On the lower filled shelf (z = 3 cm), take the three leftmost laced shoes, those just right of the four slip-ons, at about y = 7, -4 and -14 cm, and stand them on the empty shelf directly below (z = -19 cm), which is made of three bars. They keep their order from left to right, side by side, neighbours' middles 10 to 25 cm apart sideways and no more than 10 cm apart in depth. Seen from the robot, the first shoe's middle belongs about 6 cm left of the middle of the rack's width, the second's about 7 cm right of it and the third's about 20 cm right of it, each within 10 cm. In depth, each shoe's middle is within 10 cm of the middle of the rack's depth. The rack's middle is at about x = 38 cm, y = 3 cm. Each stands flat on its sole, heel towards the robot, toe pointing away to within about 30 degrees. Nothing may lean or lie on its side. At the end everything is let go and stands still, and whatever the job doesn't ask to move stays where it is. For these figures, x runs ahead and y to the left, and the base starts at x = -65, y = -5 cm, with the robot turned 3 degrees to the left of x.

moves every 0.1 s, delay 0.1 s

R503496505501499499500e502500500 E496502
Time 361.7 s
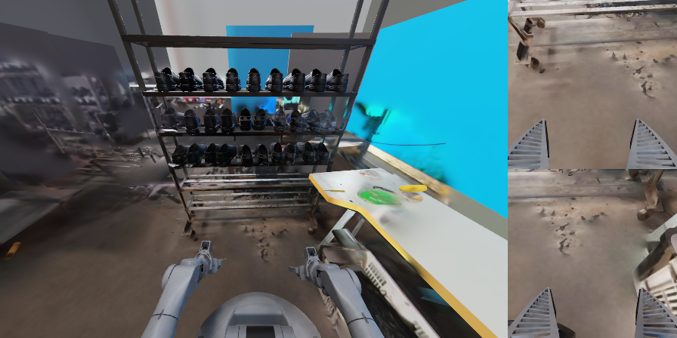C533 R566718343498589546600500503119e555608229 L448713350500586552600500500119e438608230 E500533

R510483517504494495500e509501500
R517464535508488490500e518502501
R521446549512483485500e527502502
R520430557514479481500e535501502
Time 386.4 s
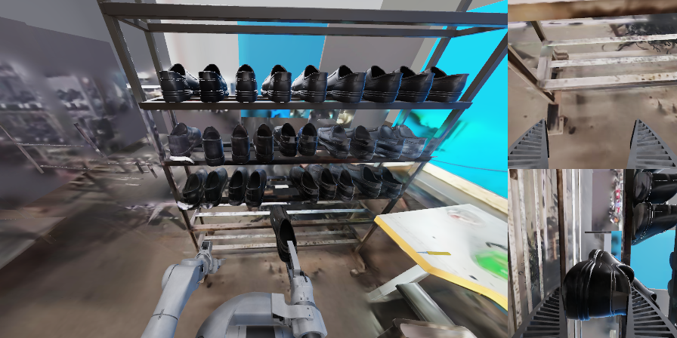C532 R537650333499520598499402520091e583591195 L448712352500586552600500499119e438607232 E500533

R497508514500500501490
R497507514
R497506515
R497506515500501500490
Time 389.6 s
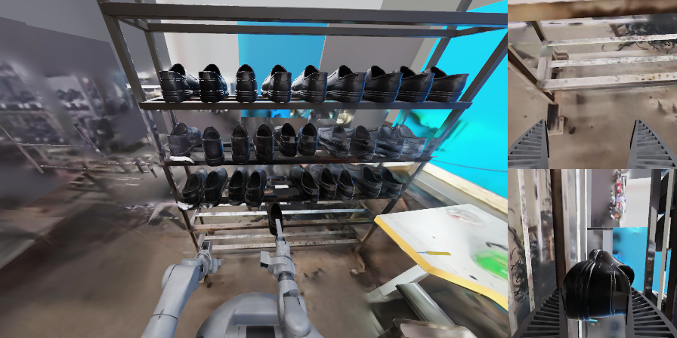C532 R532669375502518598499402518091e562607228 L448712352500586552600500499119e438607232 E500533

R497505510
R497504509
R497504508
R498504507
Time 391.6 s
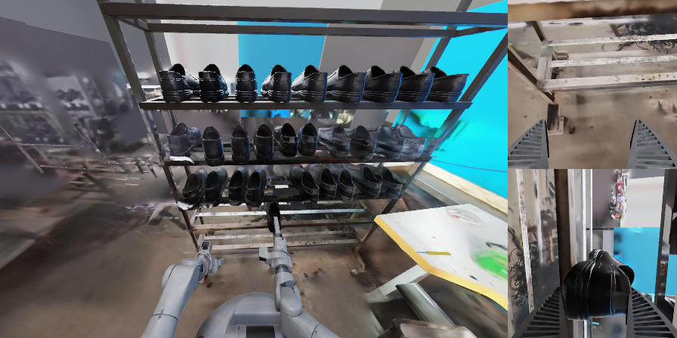C532 R531675383502518598499402518091e556608238 L448712352500586552600500499119e438607232 E500533

R498501503500501501490
R499501504
R499501503
R499500502
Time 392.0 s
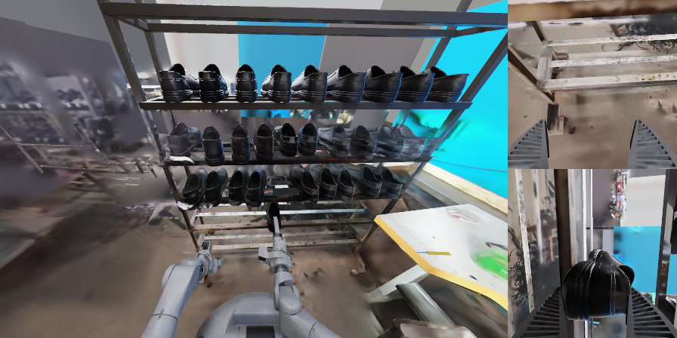C532 R531676384503518598500402518091e555608239 L448712352500586552600500499119e438607232 E500533

R498499501
R498500501
R498500501
R498500501
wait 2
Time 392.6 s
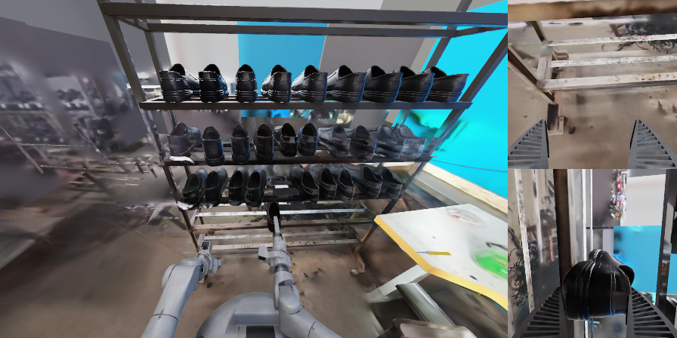C532 R531676384503518598500402518091e555608240 L448712352500586552600500499119e438607232 E500533

hold
R499500500500500500530
R499500500500500500530
R500500500500500500527
R500502499500500500506
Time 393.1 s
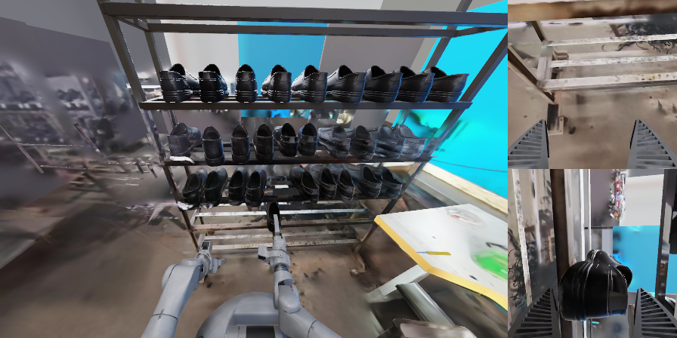C532 R531675384503517598500401517117e555608240 L448712352500586552600500499119e438607232 E500533

R500502499
R500502499
hold
R500501494
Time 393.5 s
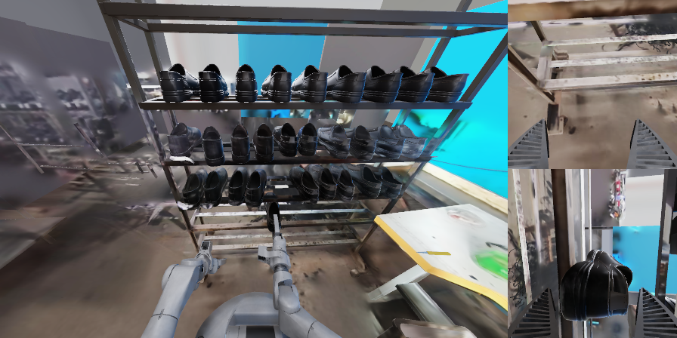C532 R531675384503517598500401517119e555608240 L448712352500586552600500499119e438607232 E500533

R500500488
R501500484
R500500483
R499499483
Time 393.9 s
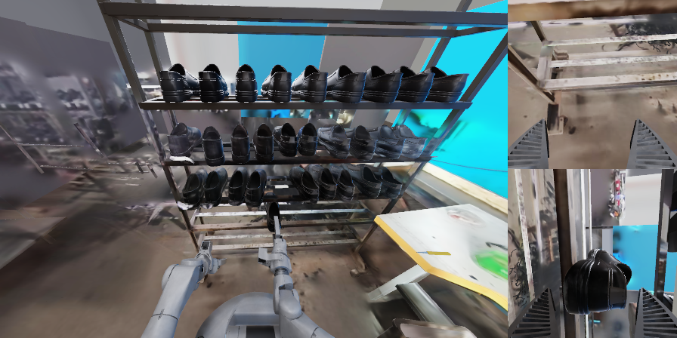C532 R531675380503517598501402517119e556608237 L448712352500586552600500499119e438607232 E500533

R499499483
R499500482
R499499488
R499499495
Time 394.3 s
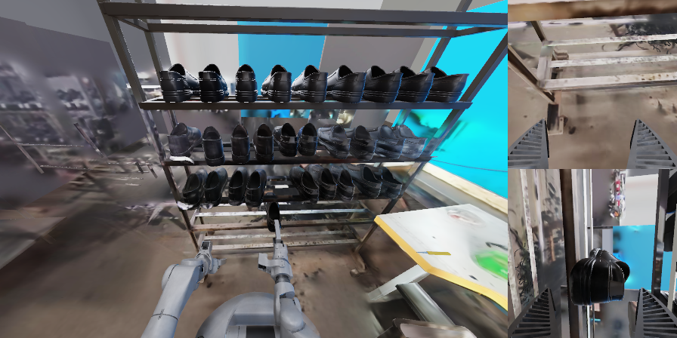C532 R531675375503518598501402517119e557607232 L448712352500586552600500499119e438607232 E500533

hold
hold
hold
hold
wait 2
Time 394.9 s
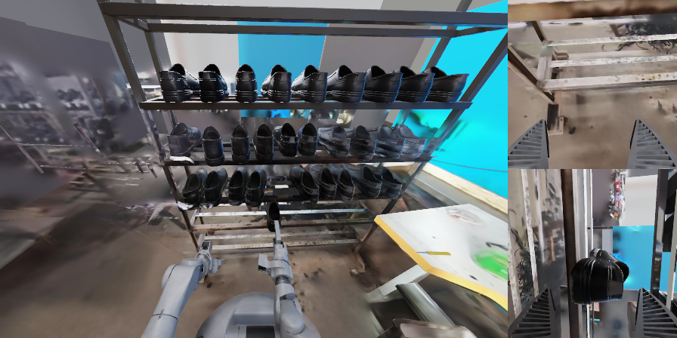C532 R531675374503517598501402517119e557607231 L448712352500586552600500499119e438607232 E500533

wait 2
R504496498
R508492495
R510491494
R510491494
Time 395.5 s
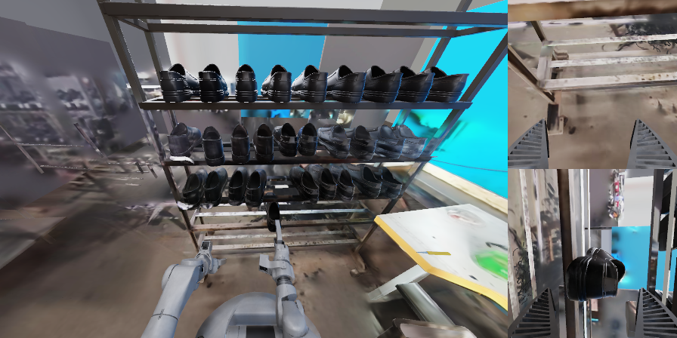C532 R532672373502517599500401517119e560607229 L448712352500586552600500499119e438607232 E500533

R511491495
R512491495
R513491495
R511493496
